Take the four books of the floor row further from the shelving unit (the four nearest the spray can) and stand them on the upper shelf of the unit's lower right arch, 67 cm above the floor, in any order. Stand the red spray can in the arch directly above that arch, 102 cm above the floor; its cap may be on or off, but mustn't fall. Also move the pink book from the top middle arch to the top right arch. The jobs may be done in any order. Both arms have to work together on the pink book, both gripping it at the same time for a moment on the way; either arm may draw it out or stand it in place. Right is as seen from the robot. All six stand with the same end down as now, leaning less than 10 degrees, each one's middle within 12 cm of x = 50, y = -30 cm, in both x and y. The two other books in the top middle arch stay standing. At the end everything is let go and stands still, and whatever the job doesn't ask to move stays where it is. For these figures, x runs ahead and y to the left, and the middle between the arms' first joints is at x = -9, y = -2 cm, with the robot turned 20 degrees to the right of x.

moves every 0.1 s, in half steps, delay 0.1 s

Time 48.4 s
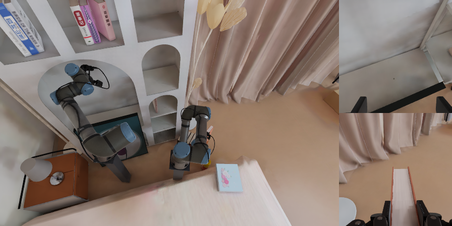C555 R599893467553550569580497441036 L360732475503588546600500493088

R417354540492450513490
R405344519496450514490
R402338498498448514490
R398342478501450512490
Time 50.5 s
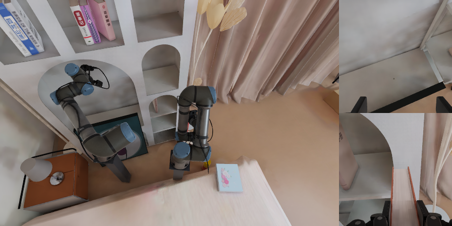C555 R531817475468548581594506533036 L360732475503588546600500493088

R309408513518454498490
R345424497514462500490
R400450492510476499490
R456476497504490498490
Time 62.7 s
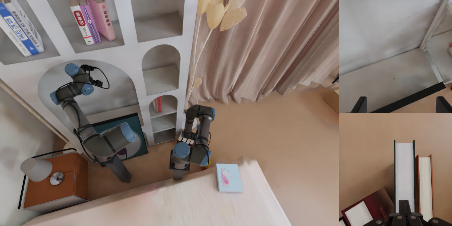C555 R596961482521597513552500415000 L360732475503588546600500493088

R498502496
R498502496
R500502496
hold
R504512500500500500540
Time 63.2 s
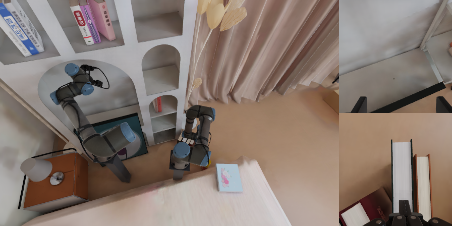C555 R596962482521597512551500414000 L360732475503588546600500493088

R508520503500500500540
R513526508500500500540
R513524508500500500540
R509516505500500500528
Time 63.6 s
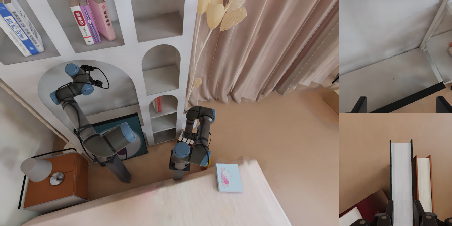C555 R598965482521597512551500414035 L360732475503588546600500493088

R508516503500500500515
R508516503
R507518505
R507514505
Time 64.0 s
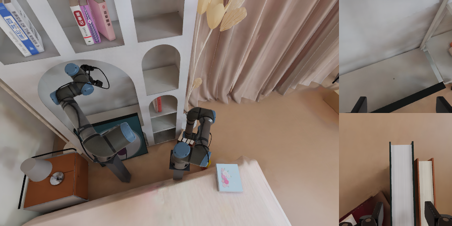C555 R599968483521597512551500414056 L360732475503588546600500493088

R507514505
R508514503
R506512503
R506512503
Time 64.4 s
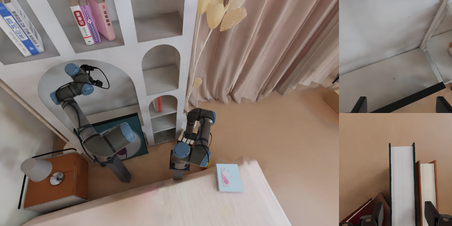C555 R600971484521597512551500414056 L360732475503588546600500493088

R504510502
R504510502
R504508502
R506508503
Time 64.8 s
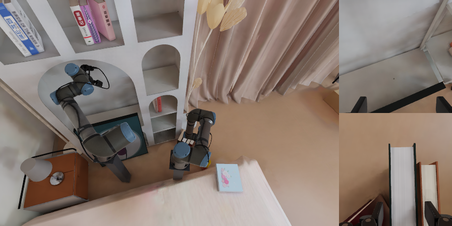C555 R601972484521597512551500414056 L360732475503588546600500493088

R504508502
R504506502
R502504502
R502504500
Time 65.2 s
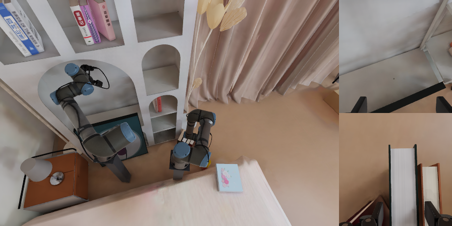C555 R602974485521597512551500414056 L360732475503588546600500493088

R502506500
R504506500
R504506502
R502504502
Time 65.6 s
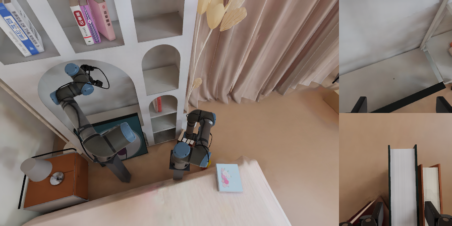C555 R602974485521597512551500414056 L360732475503588546600500493088

R502504502
R502504500
R504506500
R504506500
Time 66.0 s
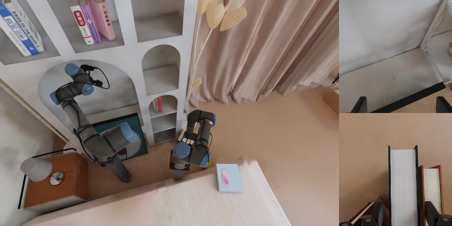C555 R602975485521597512551500414056 L360732475503588546600500493088

R504506502
hold
hold
hold
